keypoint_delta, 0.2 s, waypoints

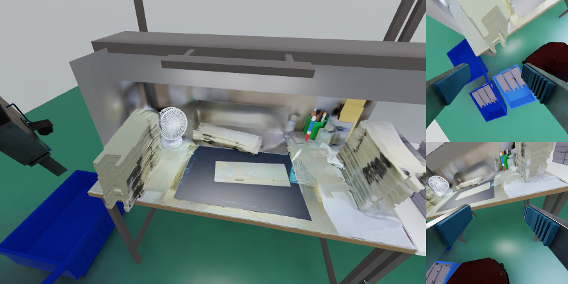R 380 540 153, -1 36 93, 95 31 -11, 74. L -376 317 351, 3 95 30, 74 18 -64, 74. Base. Head 0 37. Camera 656, 0 60 80, 100 0 0

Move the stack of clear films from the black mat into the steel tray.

R500500500500500500500500500 L500500500500500500500500500 B510497512
